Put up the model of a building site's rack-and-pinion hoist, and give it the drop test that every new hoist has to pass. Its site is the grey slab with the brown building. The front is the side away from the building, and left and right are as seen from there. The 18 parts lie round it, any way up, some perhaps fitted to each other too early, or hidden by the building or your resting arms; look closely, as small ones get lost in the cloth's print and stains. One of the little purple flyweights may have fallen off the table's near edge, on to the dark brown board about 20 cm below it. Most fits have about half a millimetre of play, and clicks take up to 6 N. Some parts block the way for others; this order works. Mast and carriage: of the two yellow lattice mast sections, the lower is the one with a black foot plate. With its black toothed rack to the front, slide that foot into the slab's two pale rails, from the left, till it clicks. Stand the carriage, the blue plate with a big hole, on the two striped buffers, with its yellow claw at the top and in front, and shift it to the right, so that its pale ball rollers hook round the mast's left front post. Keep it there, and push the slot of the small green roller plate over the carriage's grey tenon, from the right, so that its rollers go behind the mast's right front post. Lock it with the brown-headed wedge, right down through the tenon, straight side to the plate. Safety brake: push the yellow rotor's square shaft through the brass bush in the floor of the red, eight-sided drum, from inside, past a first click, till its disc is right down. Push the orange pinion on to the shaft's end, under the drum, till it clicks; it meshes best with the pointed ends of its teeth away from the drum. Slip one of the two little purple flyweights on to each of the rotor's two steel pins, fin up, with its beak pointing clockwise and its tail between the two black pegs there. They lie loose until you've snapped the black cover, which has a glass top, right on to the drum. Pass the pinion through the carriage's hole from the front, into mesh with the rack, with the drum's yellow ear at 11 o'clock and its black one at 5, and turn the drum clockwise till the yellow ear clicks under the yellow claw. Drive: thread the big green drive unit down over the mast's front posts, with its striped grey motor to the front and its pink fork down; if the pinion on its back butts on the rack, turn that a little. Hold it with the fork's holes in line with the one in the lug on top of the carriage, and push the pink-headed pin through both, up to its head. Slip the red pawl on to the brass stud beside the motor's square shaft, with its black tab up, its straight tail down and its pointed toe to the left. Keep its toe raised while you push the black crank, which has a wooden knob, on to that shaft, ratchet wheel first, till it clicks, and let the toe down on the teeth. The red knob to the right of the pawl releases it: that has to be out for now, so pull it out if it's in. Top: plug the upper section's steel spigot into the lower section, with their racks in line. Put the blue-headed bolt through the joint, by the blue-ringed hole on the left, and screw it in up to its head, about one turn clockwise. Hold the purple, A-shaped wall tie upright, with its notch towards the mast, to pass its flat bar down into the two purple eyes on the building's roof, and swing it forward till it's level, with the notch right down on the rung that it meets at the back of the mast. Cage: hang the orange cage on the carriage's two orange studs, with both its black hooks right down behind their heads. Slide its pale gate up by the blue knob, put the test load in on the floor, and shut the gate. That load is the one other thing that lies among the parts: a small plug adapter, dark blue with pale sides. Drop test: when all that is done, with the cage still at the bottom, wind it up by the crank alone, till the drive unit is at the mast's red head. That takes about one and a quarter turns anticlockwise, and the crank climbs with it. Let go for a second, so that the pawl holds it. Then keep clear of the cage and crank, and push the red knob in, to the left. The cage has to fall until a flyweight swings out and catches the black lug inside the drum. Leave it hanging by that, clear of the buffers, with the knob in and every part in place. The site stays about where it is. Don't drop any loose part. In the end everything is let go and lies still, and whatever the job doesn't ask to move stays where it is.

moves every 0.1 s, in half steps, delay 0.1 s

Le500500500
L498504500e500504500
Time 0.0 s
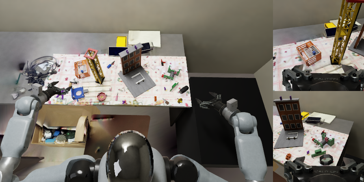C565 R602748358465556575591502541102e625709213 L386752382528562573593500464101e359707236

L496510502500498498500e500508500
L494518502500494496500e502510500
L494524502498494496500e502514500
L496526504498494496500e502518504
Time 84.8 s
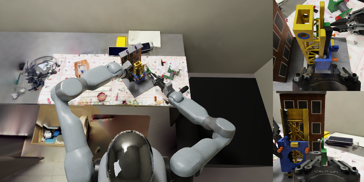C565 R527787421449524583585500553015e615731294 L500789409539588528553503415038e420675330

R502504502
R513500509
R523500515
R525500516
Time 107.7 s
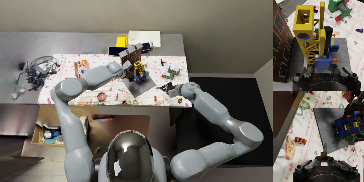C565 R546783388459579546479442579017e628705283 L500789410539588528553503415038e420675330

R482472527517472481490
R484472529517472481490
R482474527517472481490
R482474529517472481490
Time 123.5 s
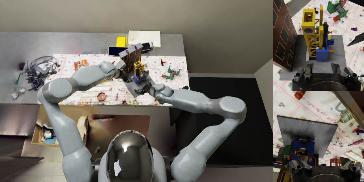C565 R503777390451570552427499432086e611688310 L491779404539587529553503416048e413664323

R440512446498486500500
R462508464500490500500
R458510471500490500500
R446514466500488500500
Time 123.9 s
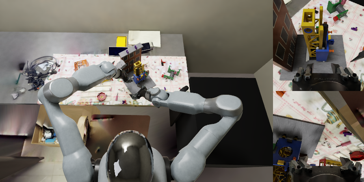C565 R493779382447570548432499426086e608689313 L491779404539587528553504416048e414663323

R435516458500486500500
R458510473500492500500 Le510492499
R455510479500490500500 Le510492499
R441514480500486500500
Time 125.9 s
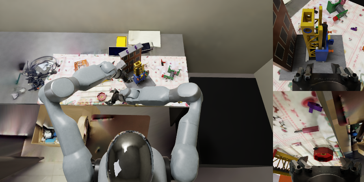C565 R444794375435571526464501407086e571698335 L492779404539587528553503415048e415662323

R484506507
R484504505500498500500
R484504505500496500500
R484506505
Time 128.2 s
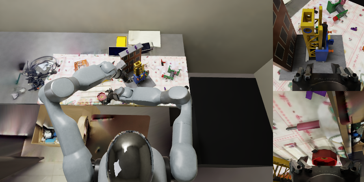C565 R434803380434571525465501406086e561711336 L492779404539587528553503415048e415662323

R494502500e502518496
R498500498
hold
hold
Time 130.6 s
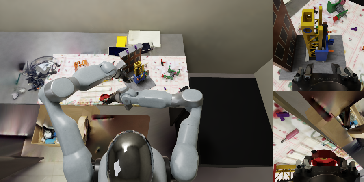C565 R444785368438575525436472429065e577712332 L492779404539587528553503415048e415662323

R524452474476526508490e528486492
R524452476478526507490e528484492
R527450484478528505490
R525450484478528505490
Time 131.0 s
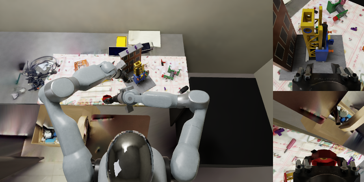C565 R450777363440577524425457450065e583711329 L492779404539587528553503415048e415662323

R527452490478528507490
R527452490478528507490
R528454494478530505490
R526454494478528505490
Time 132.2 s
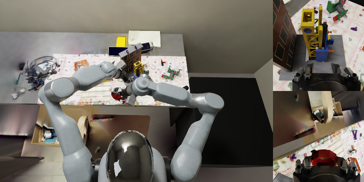C565 R468753360444581518425442532065e594706324 L492779404539587528553503415048e415662323

R530462524476530506490
R528460524476530508490
R530462528478530505490
R530462530478530505490e512472495
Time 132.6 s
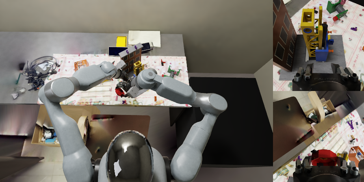C565 R474746363445582515437447557065e597705323 L492779404539587528553503415048e415662323

R530462532476530506490e512468495
R533464538476532506490
R531466538476530506490
R531464540478530505490
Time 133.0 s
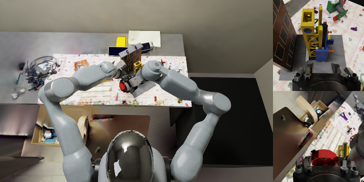C565 R480740369444582512454457578065e598700322 L492779404539587528553503415048e415662323

R529464544476530506490e504462498
R529466544476530506490e504454498
R527476542484524503490
R518484529490516503490
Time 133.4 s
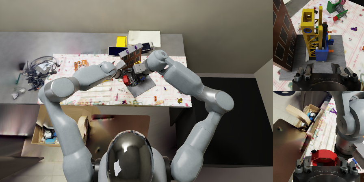C565 R485733376443582510473470591065e599695322 L492779404539587528553503415048e415662323

R511490517492510501490
R509490511494508500490e502462496
R505490512494508500490e504456494
R511492515496508500490
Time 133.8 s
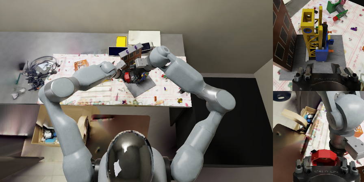C565 R487731379443582509480475595065e599692321 L492779404539587528553503415048e415662323

R511492515494508500490
R507494510496506500490
R502496504e502476496
Re502476496
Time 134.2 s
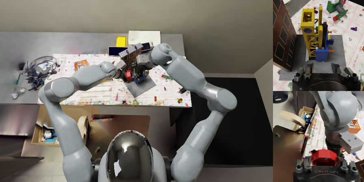C565 R489730381443581509485478596065e599689321 L492779404539587528553503415048e415662323

R504498502
hold
hold
hold
L485468483516504507539
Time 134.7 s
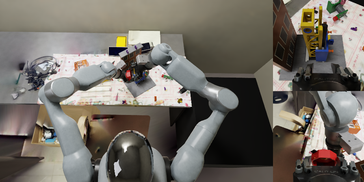C565 R489730381443582510485478596065e599686321 L492779404539587528553503415048e415661322

L472434466531506514539
L474422440531508514527
L477430425529510516509
L479428421531510516500
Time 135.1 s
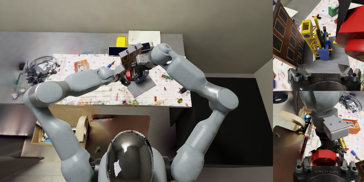C565 R489730381443582510485478596065e599686321 L486765398533583546549526417086e408650312

L483426421531510514500e453454421
L487428421531508516500e457462425
L493426426533508516500
L507428431533510514500
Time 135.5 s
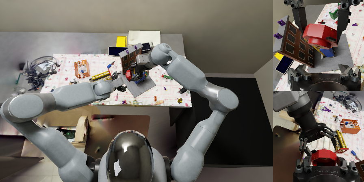C565 R489730381443582510485478596065e599686320 L481748385526572564541552425086e400639296

L506432439531508516500
L511438453531508516500
L520438465533510516500
L527450482533510516500
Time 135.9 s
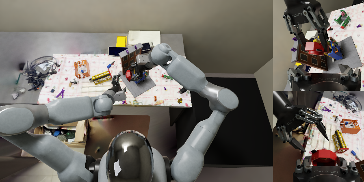C565 R489730381443582510485478596065e599686320 L482733376522557579530573439086e400632287

L536454498533510516500
L522478499517506511500e543480509
L508496497e522488501
hold
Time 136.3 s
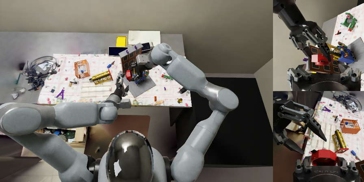C565 R489730381443582510485478596065e599686320 L487725375522544587520585451087e407628287

hold
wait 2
L505508516500498498500
L508516528
L508518528
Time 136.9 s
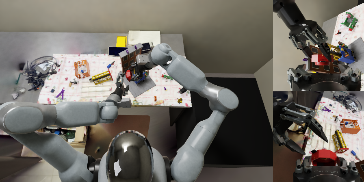C565 R489730381443582510485478596065e599686320 L487727376522545587521585451087e408628288

L507510522
L505508518
L503506516
L503506516
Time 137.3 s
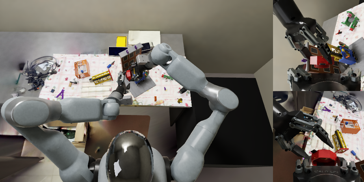C565 R489730381443582510485478596065e599686320 L489729381522545587521585451087e411629293

L503508514
L505508514
L505508514
L503504510
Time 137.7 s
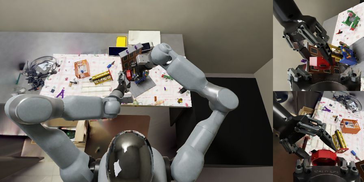C565 R489730381443582510485478596065e599686320 L489731383521545587521585451087e412630295

L500500504
hold
hold
hold
L500500500500500500460
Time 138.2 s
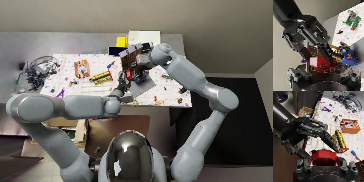C565 R489730381443582510485478596065e599686320 L490731384521545587521585451087e413631296

L500500500500500500460
L500500500500500500460
L500500500500500500460
L500500500500500500460
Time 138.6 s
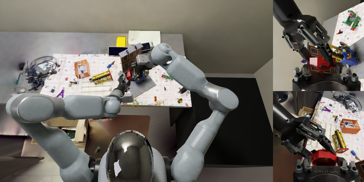C565 R489730382443582510485478596065e599686320 L490731384522545587521585451065e413631296

L500500500500500500460
hold
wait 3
R500500500500500500514
R500500500500500500510
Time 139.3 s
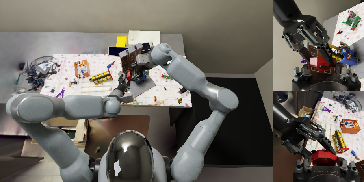C565 R489730382443582510485478596065e599686320 L490731384522545587521585451065e413631296

R500500500500500500508
Re502486498
Re502486498
R502500504
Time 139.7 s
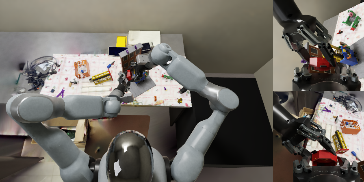C565 R489729381443581509485478596074e600685320 L490731384522545587521585451065e413631296

hold
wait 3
R518476497
R534452494
R548454495506500500500
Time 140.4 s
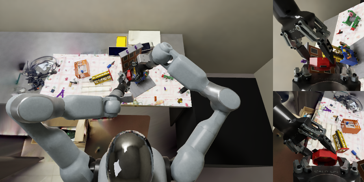C565 R491727381443582509484479596074e601683319 L490731384522545587521585451065e413631296

R550468493510498497500e536462462
R553506486514496495500e541472455
R555534488518494493500
R557552482517494491500
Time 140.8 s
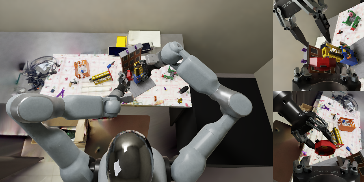C565 R502723380445582515482470594074e608678311 L490731384522545587521585451065e413631296

R533536484512496495500
R533536482510494495500
R545544485516494493500
R555552482518494493500
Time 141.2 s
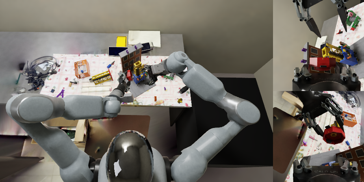C565 R511731378448582523478461589074e616681303 L490731384522545587521585451065e413631296

R533536482510496495500
R533536484510496495500e524506462
R545542487516494493500
R557550482517494491500
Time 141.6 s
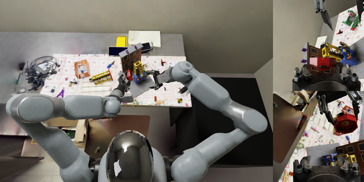C565 R520739376450582530473453584074e622684294 L490731384522545587521585451065e413631296

R533532484512496495500
R533536482510496495500
R545542485516494495500
R555552480516494493500
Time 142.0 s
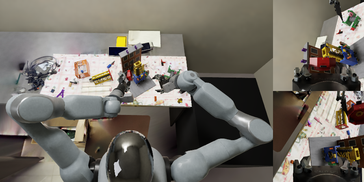C565 R529745374453580538468445577074e628687284 L490731384522545587521585451065e413631296

R533536484510496495500
R531536484510496495500
R545542485516494493500
R555552480516494493500
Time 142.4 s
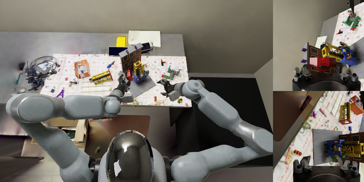C565 R539753373455577545462438569074e632691273 L490731384522545587521585451065e413631296

R533536484510496497500
R533538484510498497500
R543542485518494493500
R553554478516494493500
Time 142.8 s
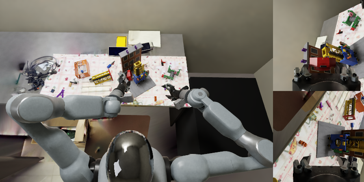C565 R548760371456573552457432560074e634694262 L490731384522545587521585451065e413631296

R533536482508496497500
R537536484510498495500
R545540487518496493500
R553554478514496495500
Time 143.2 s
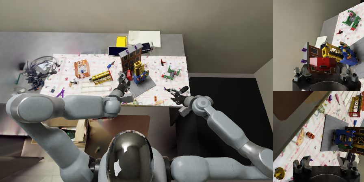C565 R557767369458569559452428550074e635695251 L490731384522545587521585451065e413631296

R535538484508496497500
R541538487510498495500
R549542487516496493500
R559556480516496493500
